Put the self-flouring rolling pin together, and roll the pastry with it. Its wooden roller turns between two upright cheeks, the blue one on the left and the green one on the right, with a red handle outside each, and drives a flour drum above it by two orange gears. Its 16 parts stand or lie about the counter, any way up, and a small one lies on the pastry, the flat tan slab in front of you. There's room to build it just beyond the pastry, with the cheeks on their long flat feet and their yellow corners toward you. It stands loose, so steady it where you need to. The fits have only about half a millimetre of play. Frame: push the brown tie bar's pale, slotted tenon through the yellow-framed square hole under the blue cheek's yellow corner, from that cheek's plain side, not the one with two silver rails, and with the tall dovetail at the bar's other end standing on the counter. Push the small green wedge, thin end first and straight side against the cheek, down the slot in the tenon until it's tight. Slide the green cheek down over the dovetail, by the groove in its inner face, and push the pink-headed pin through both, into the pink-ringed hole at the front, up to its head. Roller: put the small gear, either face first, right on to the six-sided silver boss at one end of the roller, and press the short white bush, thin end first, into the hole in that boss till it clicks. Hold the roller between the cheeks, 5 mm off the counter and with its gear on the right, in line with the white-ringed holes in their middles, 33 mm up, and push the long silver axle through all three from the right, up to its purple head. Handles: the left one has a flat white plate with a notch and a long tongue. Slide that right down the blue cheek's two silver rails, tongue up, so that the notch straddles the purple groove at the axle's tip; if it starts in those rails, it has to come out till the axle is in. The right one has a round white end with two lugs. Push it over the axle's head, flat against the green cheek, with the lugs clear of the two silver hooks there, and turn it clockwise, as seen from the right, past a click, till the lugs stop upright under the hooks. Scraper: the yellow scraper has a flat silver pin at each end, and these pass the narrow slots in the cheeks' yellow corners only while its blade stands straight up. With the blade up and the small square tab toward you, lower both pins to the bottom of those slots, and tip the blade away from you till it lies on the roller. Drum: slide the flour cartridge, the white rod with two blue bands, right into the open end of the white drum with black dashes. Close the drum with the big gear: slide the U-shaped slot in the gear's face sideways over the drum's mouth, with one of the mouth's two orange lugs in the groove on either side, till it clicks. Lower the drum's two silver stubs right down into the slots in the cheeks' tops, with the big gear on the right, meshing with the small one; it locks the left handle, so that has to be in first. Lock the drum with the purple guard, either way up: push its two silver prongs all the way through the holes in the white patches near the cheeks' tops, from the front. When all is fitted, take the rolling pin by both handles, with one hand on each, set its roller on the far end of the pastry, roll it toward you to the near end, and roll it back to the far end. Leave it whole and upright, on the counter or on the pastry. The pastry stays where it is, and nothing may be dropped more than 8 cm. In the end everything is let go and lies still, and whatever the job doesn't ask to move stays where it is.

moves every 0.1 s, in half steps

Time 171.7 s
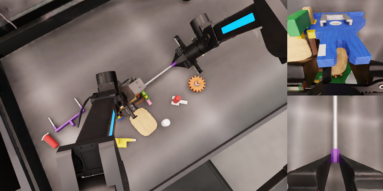C579 R531682317447584488443474578015 L482683281517596523441492580056

R492498497
R489498494
R489498492
R490500493
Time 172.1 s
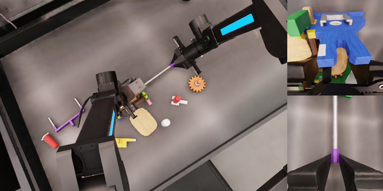C579 R530682316446584489443474578015 L482683281517596523441492580056

R492502494
R494500495
R493500492
R493502492
